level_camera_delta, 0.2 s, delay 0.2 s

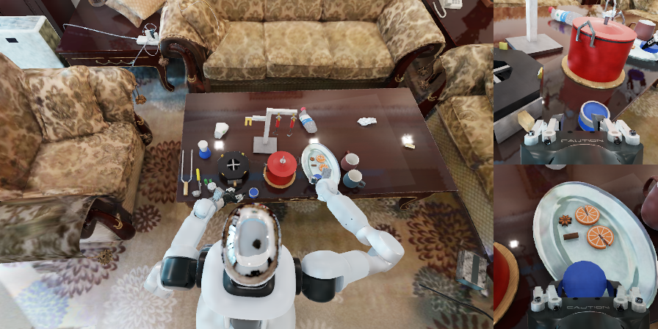R 421 1343 646, 15 82 55, 97 -1 -25, 64. L -7 1340 573, 63 54 56, 72 -15 -67, 43. Camera 1405, 1 87 48, 100 -1 0

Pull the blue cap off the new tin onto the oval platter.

R558533529500507500459 L481486513473461516498
